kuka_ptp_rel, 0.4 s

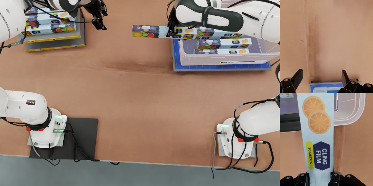R joints 15 5 24 -115 12 127 122, 445 -116 282, -3 23 -97, -100 -3 3, 37. L joints -2 -10 -29 -125 -21 125 -110, 449 203 332, 6 -28 -96, 100 3 6, 80. Camera -196 -1 1142, 33 1 -94, 5 -100 0

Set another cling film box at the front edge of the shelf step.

R: PTP_REL {A1 3.41, A2 4.85, A3 0.69, A4 5.26, A5 -3.60, A6 0.32, A7 5.81}
R: GRIP(0.0)
L: PTP_REL {A1 -2.19, A2 4.90, A3 -2.57, A4 5.21, A5 2.91, A6 -0.99, A7 -5.78}
L: GRIP(79.9)
